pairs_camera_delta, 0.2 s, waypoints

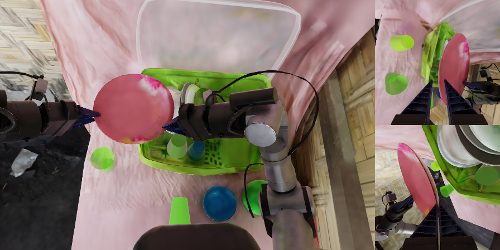R -60 4 717, -80 1 60, 46 64 61, 5. L -257 -23 703, 57 -12 81, 69 -46 -56, 28. Camera 945, 10 -37 -92

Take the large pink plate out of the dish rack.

R: rotation rx=+0.1 ry=+0.0 rz=+0.1 grip=-5 | L: position x=+4 y=-2 z=+5 rotation rx=+0.0 ry=+0.4 rz=-0.2 grip=-28
